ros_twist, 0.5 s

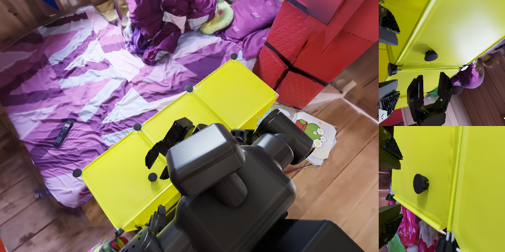R 250 93 55, -11 71 -69, -99 -16 -1, 56. L 129 175 61, 70 -61 -37, -1 -53 85, 55. Camera 27 103 963, 29 -26 -92, -67 -75 0

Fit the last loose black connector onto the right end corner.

right_twist: {linear: {x: 0.006, y: 0.010, z: -0.031}, angular: {x: 0.03, y: -0.04, z: 0.01}}
right_gripper: {position: 0.056}
left_twist: {linear: {x: 0.000, y: 0.000, z: 0.000}, angular: {x: 0.00, y: 0.00, z: 0.00}}
left_gripper: {position: 0.056}
